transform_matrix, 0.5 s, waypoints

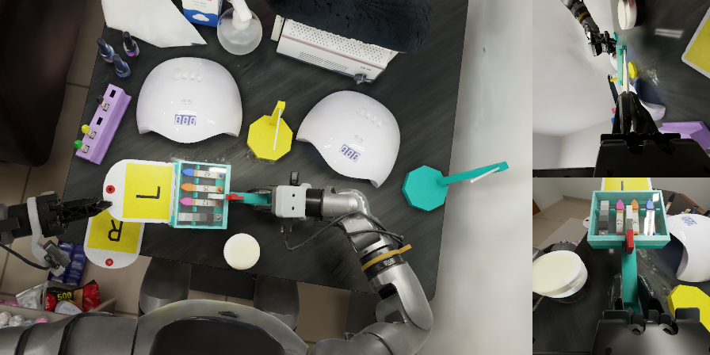R 224 -23 59, -5 87 -48, 99 11 10, 18. L 166 211 127, 38 -89 -24, 7 29 -95, 3. Camera 146 30 859, 15 -9 -99, 17 -98 11
right matrix: -0.145 0.988 -0.052 0.224 0.473 0.115 0.873 -0.023 0.869 0.102 -0.484 0.059; gripper: 0.018
left matrix: -0.921 0.070 0.384 0.166 -0.349 0.293 -0.890 0.211 -0.175 -0.954 -0.245 0.127; gripper: 0.003

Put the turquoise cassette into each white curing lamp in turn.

right matrix: -0.143 0.988 -0.051 0.223 0.474 0.114 0.873 -0.023 0.869 0.101 -0.485 0.059; gripper: 0.000
left matrix: -0.921 0.071 0.382 0.167 -0.347 0.292 -0.891 0.201 -0.175 -0.954 -0.244 0.125; gripper: 0.000
